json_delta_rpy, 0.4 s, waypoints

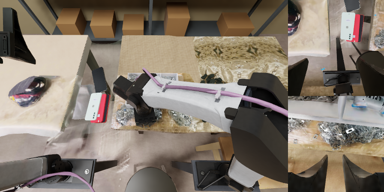R 178 -3 32, 3 -2 -100, 15 -99 3, 25. L 279 339 317, 47 -1 -88, -2 -100 0, 87. Camera 50 -3 571, 43 1 -90, 1 -100 -1

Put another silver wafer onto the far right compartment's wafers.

{"right": {"position": {"x": -2.9, "y": -3.7, "z": -21.2}, "rotation": {"roll": -0.3, "pitch": 0.0, "yaw": 0.0}, "grip": 0.30}, "left": {"position": {"x": 0.0, "y": 0.0, "z": 0.2}}}
